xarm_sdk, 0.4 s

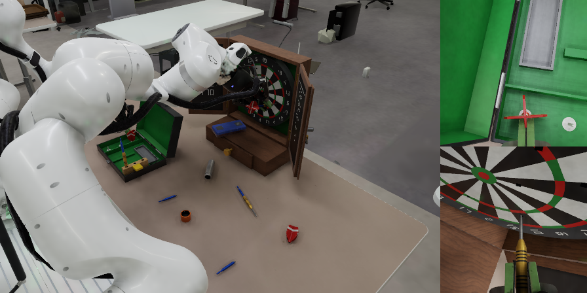R 645 -81 206, 62 -36 -69, 37 -65 67, 10. L 363 310 40, 8 -54 -84, -99 -16 1, 2. Camera -81 -697 720, 54 61 -58, 75 -66 0
right.set_servo_cartesian([645.0, -80.9, 206.4, 136.2, -15.9, 44.1])
right.set_gripper_position(109)
left.set_servo_cartesian([362.6, 310.5, 40.2, 179.6, -33.2, -80.5])
left.set_gripper_position(22)

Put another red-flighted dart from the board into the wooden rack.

right.set_servo_cartesian([635.9, -83.0, 210.7, 136.6, -15.9, 43.6])
right.set_gripper_position(5)
left.set_servo_cartesian([362.3, 310.5, 40.3, 179.5, -33.3, -80.5])
left.set_gripper_position(161)
